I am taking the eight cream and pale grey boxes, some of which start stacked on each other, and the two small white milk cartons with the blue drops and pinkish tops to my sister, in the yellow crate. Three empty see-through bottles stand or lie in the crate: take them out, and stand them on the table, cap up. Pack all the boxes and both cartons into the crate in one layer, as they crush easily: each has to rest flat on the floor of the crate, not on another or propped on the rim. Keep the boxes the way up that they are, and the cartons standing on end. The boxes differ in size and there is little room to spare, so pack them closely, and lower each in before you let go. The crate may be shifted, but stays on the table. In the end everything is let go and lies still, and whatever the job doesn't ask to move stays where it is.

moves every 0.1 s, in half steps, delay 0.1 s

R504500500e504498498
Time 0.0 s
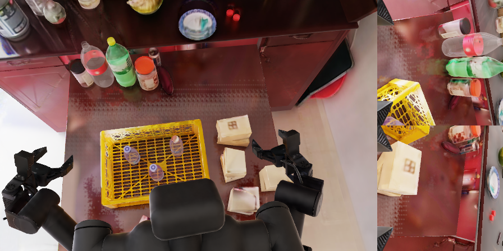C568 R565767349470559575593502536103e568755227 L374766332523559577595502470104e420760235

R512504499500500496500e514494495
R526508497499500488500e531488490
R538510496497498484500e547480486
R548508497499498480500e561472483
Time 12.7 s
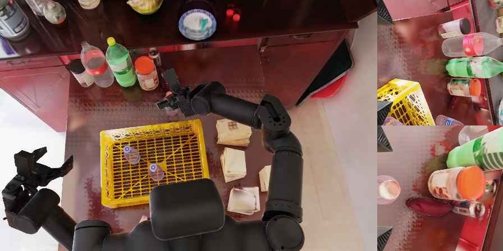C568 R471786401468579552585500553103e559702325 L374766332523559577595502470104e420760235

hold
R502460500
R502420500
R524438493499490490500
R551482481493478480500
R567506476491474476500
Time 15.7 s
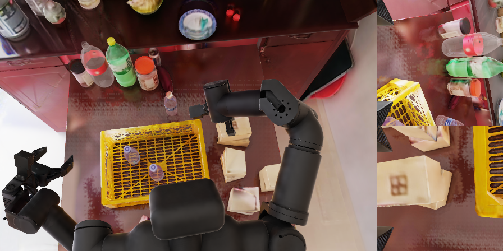C568 R539787368529596506489497599103e562668325 L374766332523559577595502470104e420760235

R512500493498494494500
R510500493498496496500e506504500
R510500495498496496500e508506500
R510504493496496496500
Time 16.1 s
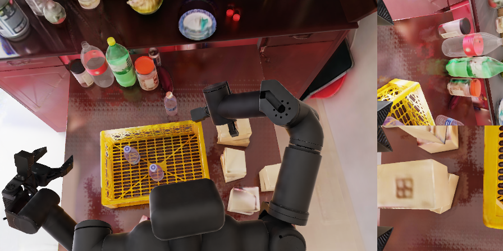C568 R542787367532594506484499599103e563667324 L374766332523559577595502470104e420760235

R510504493
R508502494
hold
hold
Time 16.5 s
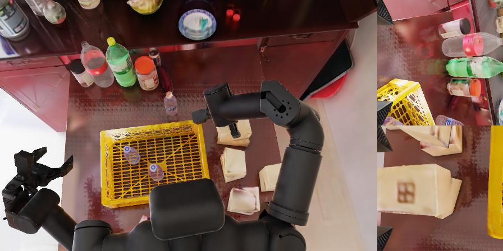C568 R543787366533594506483500599103e563668324 L374766332523559577595502470104e419760235

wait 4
L500460500
L500420500
L498396504e414470497
L498396506e402460491
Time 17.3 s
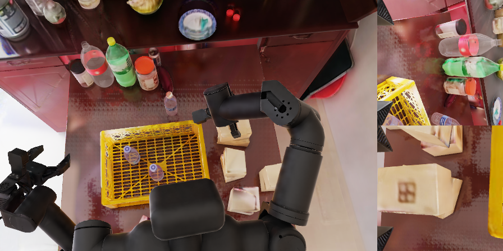C568 R544787366533594506483500599103e563668324 L374756331523559577596500471104e413758236

L496402500
L500402500
L498398504
L498396504e402422503
